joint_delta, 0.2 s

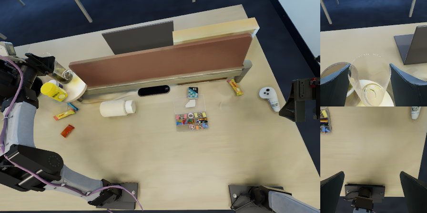R joints -11 85 110 -88 -7 -11, 273 -348 315, 46 3 -89, 4 -100 -2, 87. L joints 33 117 107 10 35 2, 562 556 345, 100 -4 -1, -4 -100 -3, 60. Camera 149 -11 715, 37 14 -92, -1 -99 -15

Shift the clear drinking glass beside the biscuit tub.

R500500500500500500499 L498517495505507501482
